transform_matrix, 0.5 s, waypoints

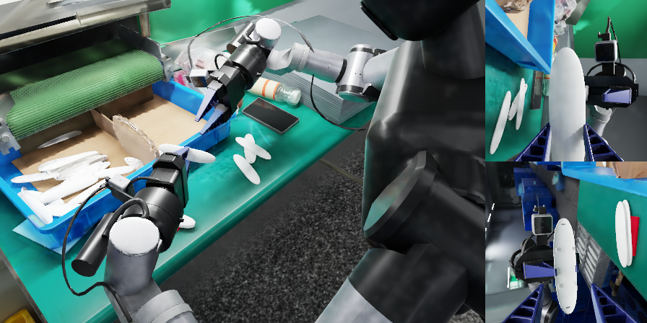R 440 -63 172, 19 94 -28, -3 -28 -96, 43. L 426 23 152, 30 -95 -10, 3 -10 99, 30. Camera 88 496 625, 31 -69 -65, -91 -41 0
right matrix: 0.981 -0.028 0.193 0.440 -0.193 -0.279 0.941 -0.063 0.027 -0.960 -0.279 0.172; gripper: 0.043
left matrix: 0.953 0.033 0.300 0.426 0.302 -0.096 -0.948 0.023 -0.003 0.995 -0.102 0.152; gripper: 0.030

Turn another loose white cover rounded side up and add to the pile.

right matrix: 0.942 -0.133 0.309 0.385 -0.306 -0.720 0.623 -0.156 0.139 -0.681 -0.719 0.123; gripper: 0.044
left matrix: 0.956 0.092 0.280 0.445 0.272 -0.642 -0.717 0.073 0.114 0.761 -0.639 0.093; gripper: 0.018
